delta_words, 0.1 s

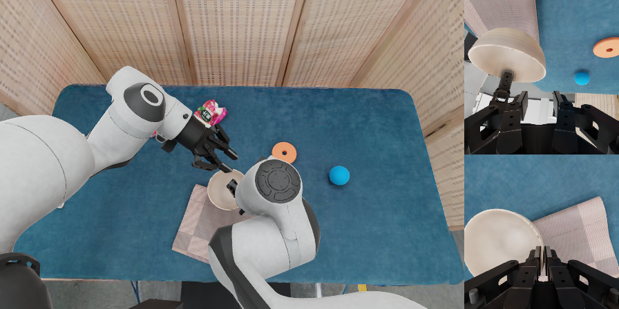R 32 705 141, -11 99 10, 75 15 -65, 5. L -10 657 241, 73 57 -38, 36 15 92, 34. Camera 873, 0 93 37, 100 0 0

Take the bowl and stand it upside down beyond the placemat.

R away 1 close 5 L right 2 down 13 near 1 tipaway 0 open 1
